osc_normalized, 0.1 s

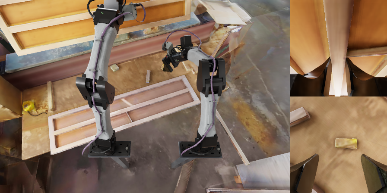R 523 -87 50, 35 65 -67, 88 -48 -1, 79. L 517 248 411, 84 30 -44, -42 -13 -90, 24. Camera -157 48 856, 48 0 -88, 1 -100 0

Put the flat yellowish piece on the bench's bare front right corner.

[0.017, 0.010, -0.012, 0.000, 0.000, 0.000, -0.79, 0.000, 0.000, 0.000, 0.000, 0.000, 0.000, 1.00]
